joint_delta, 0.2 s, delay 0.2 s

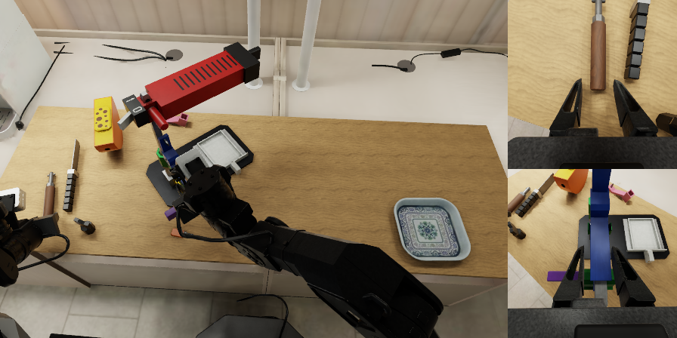R joints 56 136 -87 -17 -11 9, 363 149 187, 65 59 -47, 66 -75 -2, 31. L joints 32 129 -15 -66 -10 9, 318 494 56, 68 23 -70, 32 -95 0, 38. Camera 40 -6 774, 53 4 -85, 7 -100 0

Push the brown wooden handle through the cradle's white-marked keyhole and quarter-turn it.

R500500500500500500501 L496522485490499501501
